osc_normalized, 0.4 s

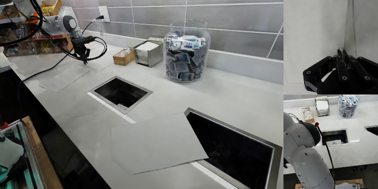R 561 422 15, 0 0 -100, -100 -7 0, 9. Camera 224 -575 404, 51 61 -61, 71 -70 -11

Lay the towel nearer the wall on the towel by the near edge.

[-0.068, -0.002, 0.312, 0.003, -0.003, 0.004, 0.99]
